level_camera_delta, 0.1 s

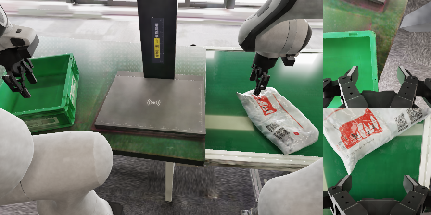R 363 541 636, -1 100 -1, -14 -1 -99, 85. L -440 437 520, 1 100 0, 16 0 -99, 65. Camera 671, -1 72 69, 100 1 0

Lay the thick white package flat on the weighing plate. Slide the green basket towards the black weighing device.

R506534550500498500500 L463511505500496500498
